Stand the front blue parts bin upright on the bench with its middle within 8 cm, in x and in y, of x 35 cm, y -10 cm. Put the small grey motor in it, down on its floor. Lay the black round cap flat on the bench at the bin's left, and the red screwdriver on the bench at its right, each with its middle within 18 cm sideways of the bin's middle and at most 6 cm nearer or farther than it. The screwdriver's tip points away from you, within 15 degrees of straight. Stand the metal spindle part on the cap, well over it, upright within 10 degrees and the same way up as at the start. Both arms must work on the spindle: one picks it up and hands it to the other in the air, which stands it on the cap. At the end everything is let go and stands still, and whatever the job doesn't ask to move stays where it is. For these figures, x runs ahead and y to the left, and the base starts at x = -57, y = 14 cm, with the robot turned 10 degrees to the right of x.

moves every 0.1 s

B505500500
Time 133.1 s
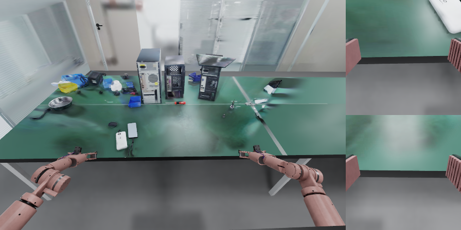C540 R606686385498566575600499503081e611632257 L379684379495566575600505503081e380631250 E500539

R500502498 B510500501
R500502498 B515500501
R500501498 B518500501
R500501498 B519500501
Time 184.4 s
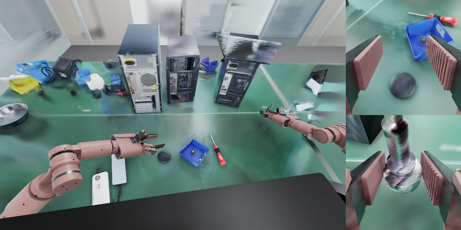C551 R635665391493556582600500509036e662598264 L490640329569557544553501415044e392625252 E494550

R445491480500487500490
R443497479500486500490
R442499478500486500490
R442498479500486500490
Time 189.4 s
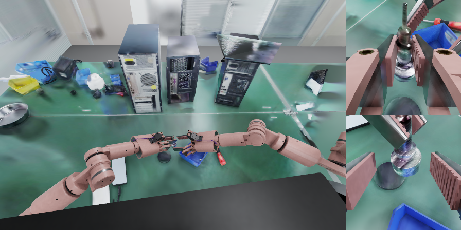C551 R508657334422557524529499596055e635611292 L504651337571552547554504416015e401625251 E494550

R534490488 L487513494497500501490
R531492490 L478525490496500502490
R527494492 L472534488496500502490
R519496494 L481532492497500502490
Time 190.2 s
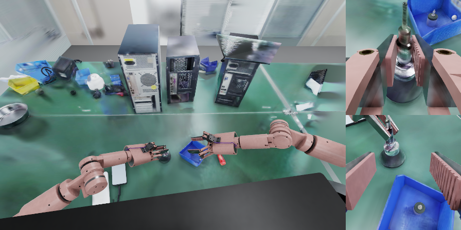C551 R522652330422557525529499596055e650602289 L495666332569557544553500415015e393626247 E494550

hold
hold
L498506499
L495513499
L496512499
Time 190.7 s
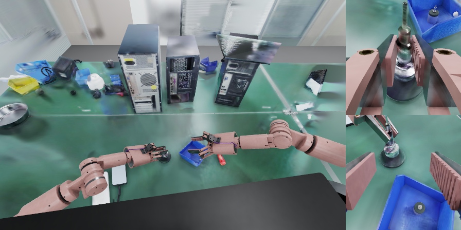C551 R522652330422557525529499596055e650602289 L494668332570556544553500415015e392626247 E494550

L499509500
L500505500
hold
L500500500500500500536
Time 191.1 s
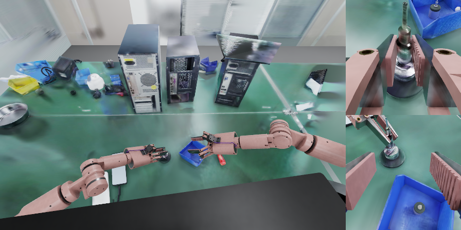C551 R522653330422557525529499596055e650602289 L494671332570557544553500415017e392626246 E494550

L500500500500500500536
L500501500499500500529
L500500500500500500511
hold
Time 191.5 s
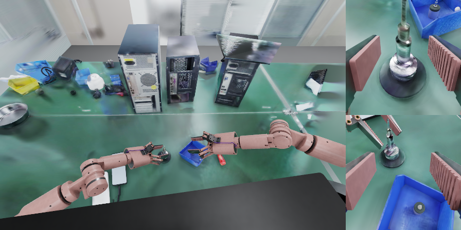C551 R522653330422557525530499596055e650602289 L494671332570557544553500415048e391626246 E494550

hold
L492495496
L485488491
L474480484
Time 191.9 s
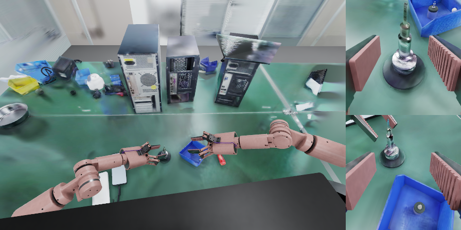C551 R522653330422557525530499596055e650602289 L489667329570557544553500415048e387626244 E494550

L465472478
L471479482
L480486487
L490493493
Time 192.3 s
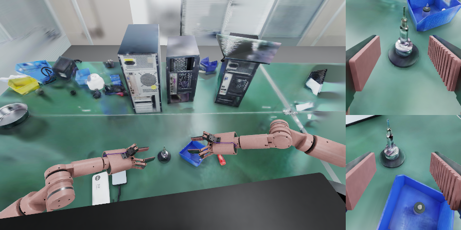C551 R522653330422557525529499596055e650602289 L478658322570556544553500415048e378625238 E494550

L498498499
hold
hold
hold
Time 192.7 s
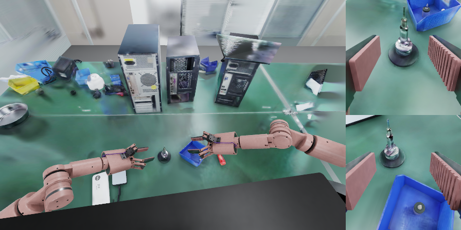C551 R522653330422557525530499596055e650602289 L478658322570556544553500415048e378625237 E494550

hold
hold
hold
hold
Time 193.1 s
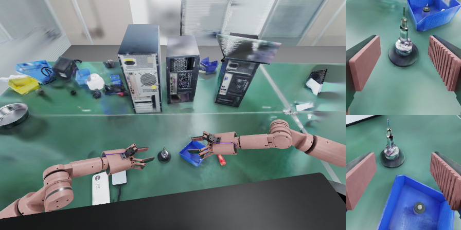C551 R522653330422557525530499596055e650602289 L478658322570556544553500415048e378625237 E494550

hold
hold
hold
hold
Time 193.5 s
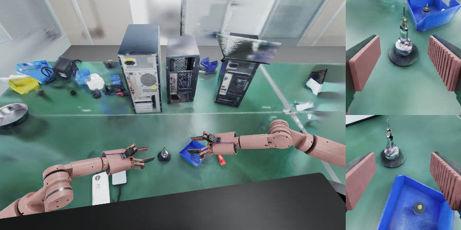C551 R522653330422557525530499596055e650602289 L478658322570556544553500415048e378625237 E494550

done
